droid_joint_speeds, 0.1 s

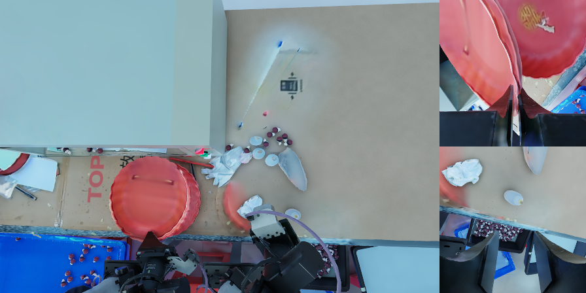R joints -42 58 69 -71 -17 -62, 175 -304 236, 55 -11 -83, 31 -89 32, 43. L joints -76 59 47 -66 -43 12, 150 60 165, 70 0 -72, -71 -11 -69, 5. Camera 299 -209 987, 13 9 -99, 0 -100 -9

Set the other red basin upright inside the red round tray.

[0.00, 0.00, 0.00, 0.00, 0.00, 0.00, 0.50, 0.01, -0.02, -0.13, 0.14, 0.00, 0.01, 1.00]
